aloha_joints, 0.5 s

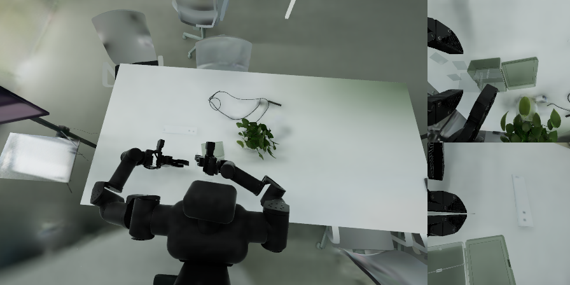R joints -24 -20 63 -103 -93 20 -57, 349 114 146, 38 42 -82, 9 -90 -42, 2. L joints -6 54 -20 -89 98 69 -7, 291 189 152, 4 -79 -62, 5 -62 79, 63. Camera 67 -8 1360, 31 2 -95, 7 -100 0
[-0.096, 0.934, -0.351, -1.559, 1.719, 1.204, -0.125, 0.60, -0.419, -0.352, 1.107, -1.794, -1.626, 0.357, -1.002, 0.02]

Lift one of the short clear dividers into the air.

[0.323, 0.819, -0.349, -2.097, 2.045, 0.608, 0.930, 0.61, -0.522, -0.498, 1.138, -1.828, -1.711, 0.575, -1.248, 0.00]
